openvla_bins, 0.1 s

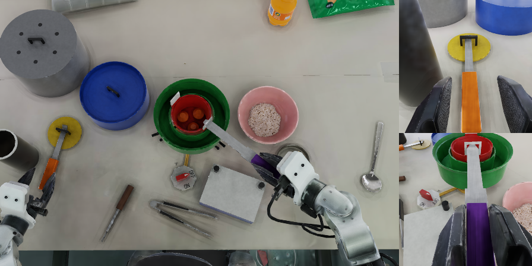R 118 57 808, -72 -45 52, 63 -75 22, 20. L -330 89 883, 23 -76 61, 97 25 -6, 39. Camera 923, 0 -29 -96

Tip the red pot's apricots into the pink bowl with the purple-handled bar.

123 124 129 128 128 128 0 128 128 128 128 128 128 126
